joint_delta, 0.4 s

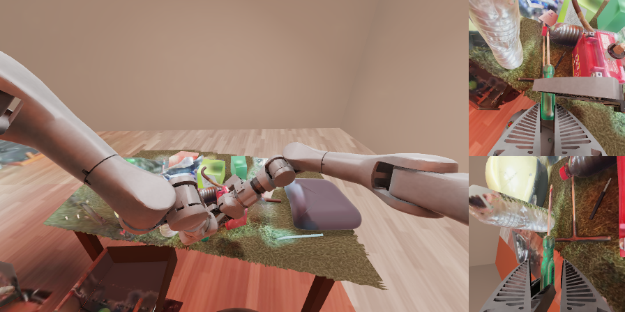R joints -3 -29 -86 -67 126 -56 -1, 338 130 109, -9 75 -65, 25 -62 -75, 60. L joints -39 36 145 -144 -158 -51 50, 299 122 111, 45 2 -89, 37 -91 17, 24. Base. Camera -114 25 660, 86 -1 -50, -1 -100 0

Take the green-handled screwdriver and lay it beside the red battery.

R500500500500500501499440 L500500500500500500500476 B500500500
